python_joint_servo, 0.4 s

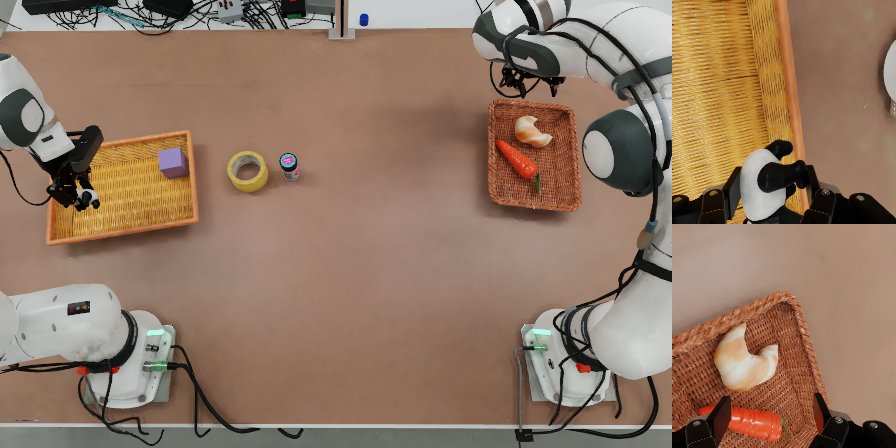R joints 26 35 -16 -87 -17 96 45, 598 -499 175, -28 -51 -81, -39 -71 58, 72. L joints 11 -8 4 -147 6 118 99, 320 639 154, -36 -1 -93, -93 -4 36, 55. Camera -71 22 1042, 34 1 -94, 0 -100 -1
right.servo_j([0.454, 0.605, -0.284, -1.516, -0.305, 1.680, 0.791])
right.gripper.move(0.072)
left.servo_j([0.188, -0.145, 0.063, -2.567, 0.113, 2.068, 1.725])
left.gripper.move(0.055)

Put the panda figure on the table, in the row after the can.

left.servo_j([0.186, -0.127, 0.061, -2.557, 0.093, 2.064, 1.710])
left.gripper.move(0.015)
